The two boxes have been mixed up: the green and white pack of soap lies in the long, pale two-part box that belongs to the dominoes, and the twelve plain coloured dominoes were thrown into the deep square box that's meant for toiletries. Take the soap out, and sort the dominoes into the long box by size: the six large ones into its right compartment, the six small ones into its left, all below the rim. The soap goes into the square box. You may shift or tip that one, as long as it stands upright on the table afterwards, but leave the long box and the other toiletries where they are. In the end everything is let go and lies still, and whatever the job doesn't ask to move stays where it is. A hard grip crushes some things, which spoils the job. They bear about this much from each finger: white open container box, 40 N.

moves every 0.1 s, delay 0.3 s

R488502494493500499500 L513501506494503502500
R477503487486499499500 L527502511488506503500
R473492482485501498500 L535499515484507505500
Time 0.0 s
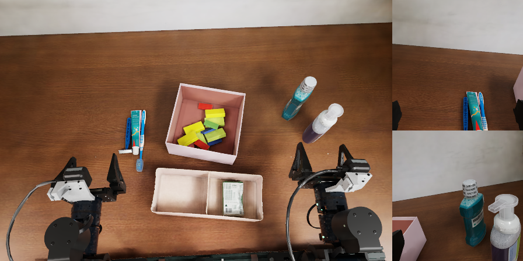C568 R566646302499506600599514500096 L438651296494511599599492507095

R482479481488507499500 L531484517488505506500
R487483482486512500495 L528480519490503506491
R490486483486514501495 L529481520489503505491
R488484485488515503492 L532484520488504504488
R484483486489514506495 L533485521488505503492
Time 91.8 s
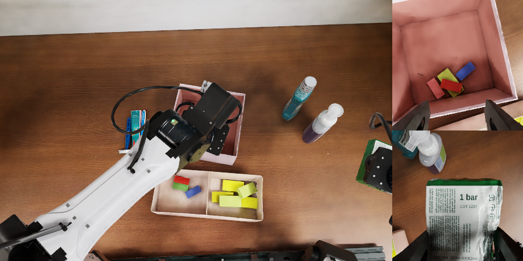C568 R586631286517588543593500462049 L503654314517588544593501462046

L522522513498533500500
L521524510498533499500
L520526509498533499500
L519529506498533499494
L518529505498533498494
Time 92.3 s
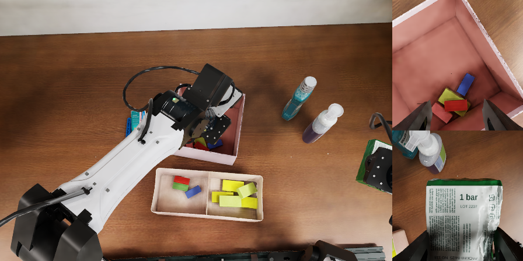C568 R586631286517588543593500462049 L508660322529589534573502431043

L516531502498533498500
L515531500499533497500
L513532496498533497500
L512532493498533497500
L510532491498533497500
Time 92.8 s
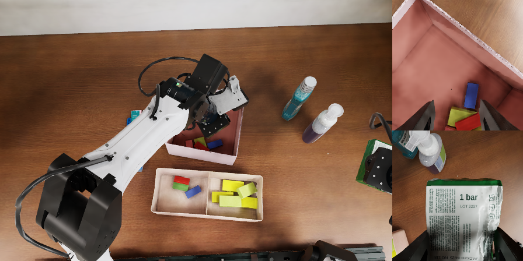C568 R586631286517588543593500462049 L512668326538590521545502410038

L508532488498533497500
L506535485498529497500
L505536483498525496500
L504541480497518496500
L501550478495512497500
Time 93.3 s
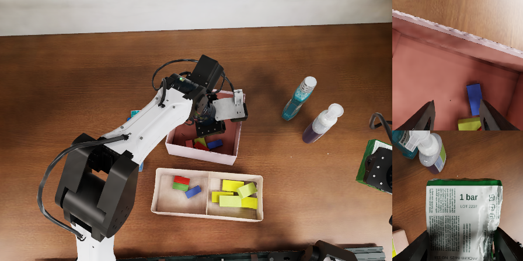C568 R586631286517588543593500462049 L513678325542590506510501401038

L499545477493507499500
L499535480492505500500
L501523484493504499500
L502519487494504498500
L502519487494503498500
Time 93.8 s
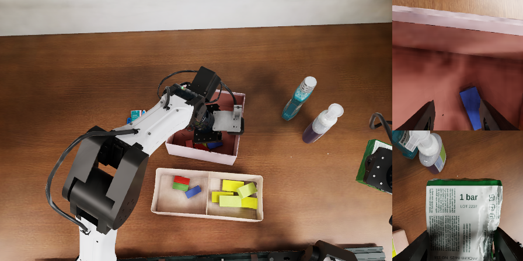C568 R586631286517588543593500462048 L513687322544590501495504400038

L502520487494503498500
L501518487494502499500
L500512491496502499500
L501504496
L501501498
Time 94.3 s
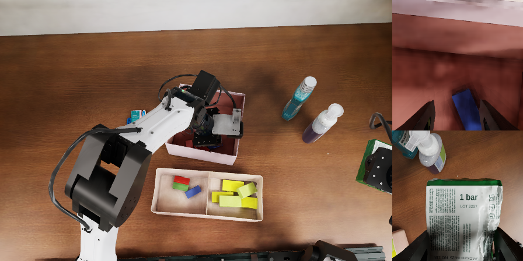C568 R586631286517588543593500462048 L513691320545589497493501400038

L501506499
L500512499
L499513499
L499512498
L499506499500500501470
